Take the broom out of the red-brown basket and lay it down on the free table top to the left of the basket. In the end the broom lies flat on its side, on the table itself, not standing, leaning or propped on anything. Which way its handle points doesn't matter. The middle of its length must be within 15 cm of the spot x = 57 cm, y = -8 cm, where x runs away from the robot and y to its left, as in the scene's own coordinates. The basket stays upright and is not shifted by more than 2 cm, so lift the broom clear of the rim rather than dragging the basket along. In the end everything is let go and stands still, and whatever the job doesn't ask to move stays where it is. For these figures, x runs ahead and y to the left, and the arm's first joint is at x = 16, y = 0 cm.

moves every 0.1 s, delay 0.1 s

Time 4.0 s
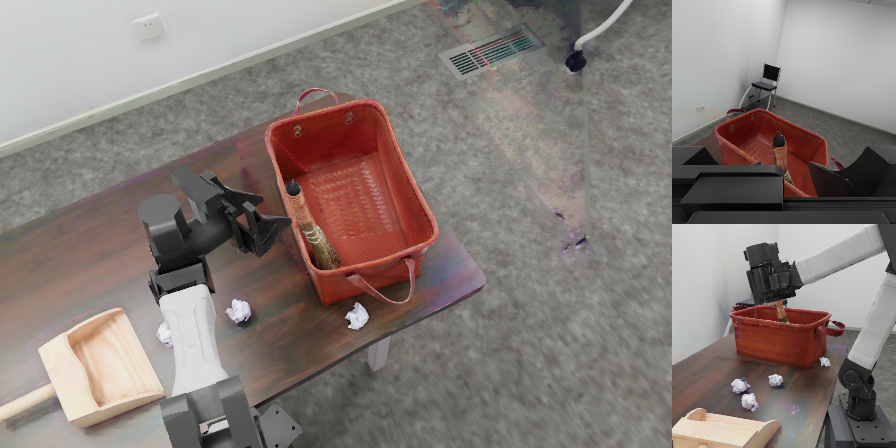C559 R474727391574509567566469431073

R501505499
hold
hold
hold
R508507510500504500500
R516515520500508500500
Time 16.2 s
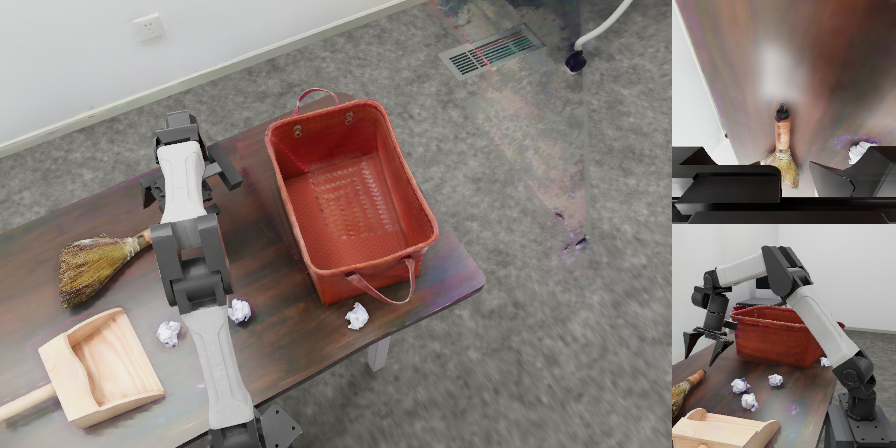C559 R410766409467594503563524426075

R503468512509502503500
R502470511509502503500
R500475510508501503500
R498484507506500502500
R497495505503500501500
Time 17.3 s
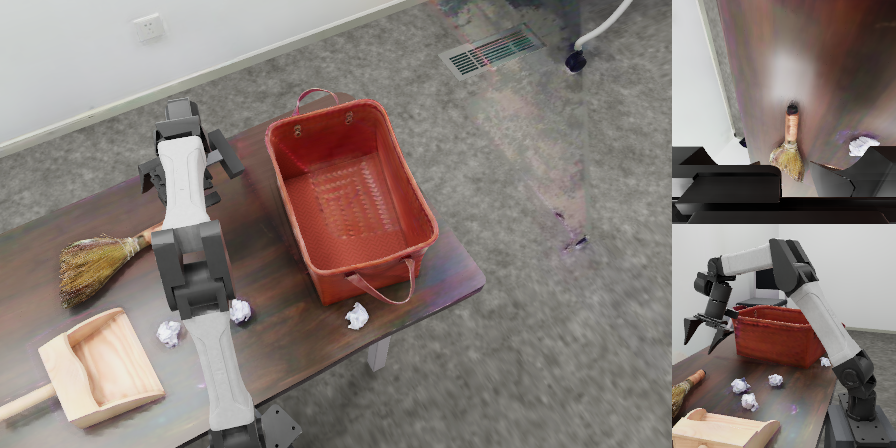C559 R411757412466593512561532427075

R499505500
R499505500
R500505499
R500505499
R500505499
R500505499
R500505499
R500504499
R500504499
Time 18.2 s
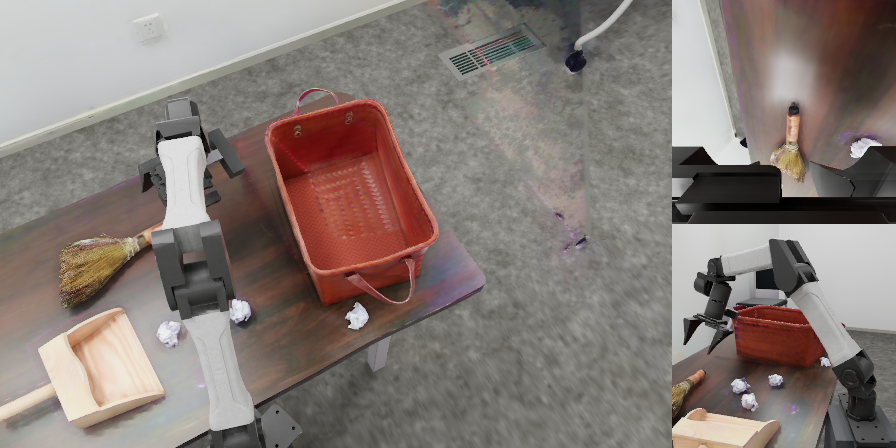C559 R411757412465593512561532428075

R500502499
hold
hold
hold
hold
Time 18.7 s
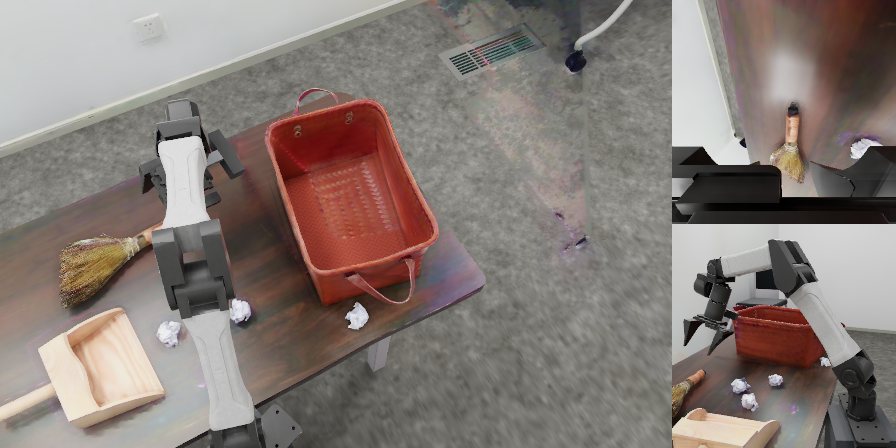C559 R411758412465593512561532427075

done
